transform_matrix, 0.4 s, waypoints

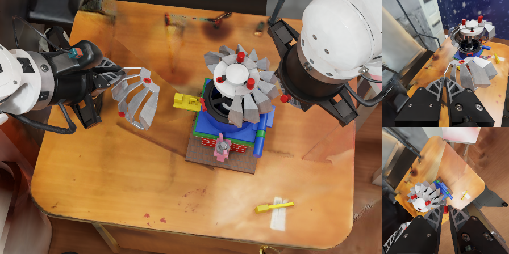R 410 -118 277, 16 9 -98, -80 -57 -19, 10. L 489 125 207, 42 -57 -70, -90 -37 -23, 1. Camera 95 19 924, 39 -1 -92, -2 -100 0
right matrix: 0.578 -0.800 0.160 0.410 -0.816 -0.570 0.095 -0.118 0.016 -0.186 -0.982 0.277; gripper: 0.010
left matrix: 0.131 -0.898 0.419 0.489 -0.729 -0.374 -0.573 0.125 0.672 -0.231 -0.704 0.207; gripper: 0.001

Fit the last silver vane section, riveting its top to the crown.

right matrix: 0.412 -0.911 -0.021 0.450 -0.825 -0.382 0.416 -0.065 -0.387 -0.154 -0.909 0.300; gripper: 0.000
left matrix: -0.085 -0.879 0.469 0.488 -0.406 -0.399 -0.822 0.075 0.910 -0.260 -0.323 0.219; gripper: 0.000
